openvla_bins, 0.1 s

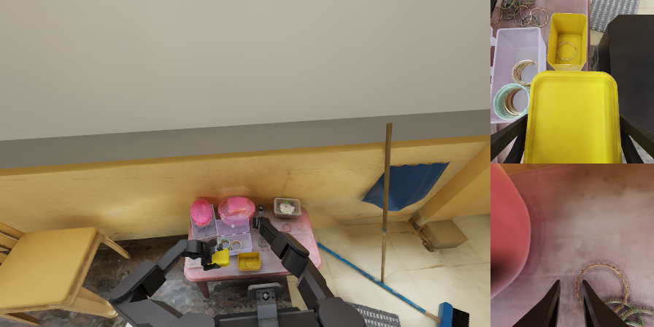R 89 399 1369, -9 33 94, 99 7 7, 23. L -140 491 1083, 59 53 61, 9 70 -70, 89. Camera 1280, -2 -70 -71

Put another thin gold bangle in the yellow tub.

127 128 128 128 127 128 45 128 128 128 128 128 128 122
